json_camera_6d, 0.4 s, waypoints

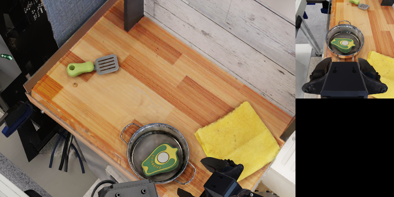R 78 126 723, -55 -16 82, 63 -73 27, 51. Camera 768, 0 -38 -93
{"arm": {"position": [0.078, 0.126, 0.723], "rotation": [-0.555, -0.665, -0.500, 0.628, -0.729, 0.272], "gripper": 0.051}}

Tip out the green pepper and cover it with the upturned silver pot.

{"arm": {"position": [0.075, 0.124, 0.733], "rotation": [-0.558, -0.659, -0.505, 0.619, -0.735, 0.276], "gripper": 0.051}}
